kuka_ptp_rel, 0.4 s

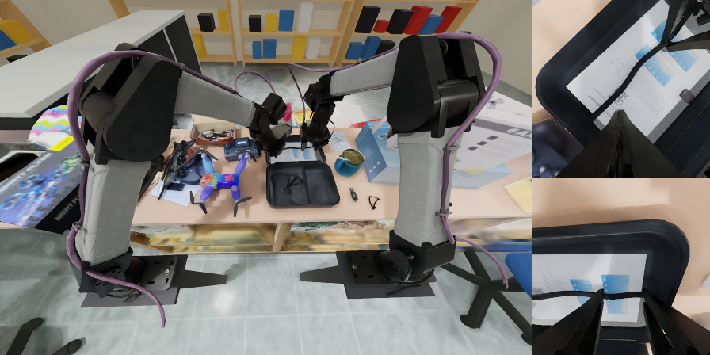R joints 14 133 101 -58 -2 13, 426 -197 17, 0 4 -100, 1 -100 -4, 49. L joints -41 134 97 -27 5 0, 400 -58 19, 28 -36 -89, -68 -73 8, 0. Camera -21 -3 458, 57 -2 -82, -2 -100 1

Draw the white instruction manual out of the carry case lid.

R: PTP_REL {A1 1.40, A2 0.60, A3 1.18, A4 -0.51, A5 0.12, A6 1.46}
R: GRIP(49.5)
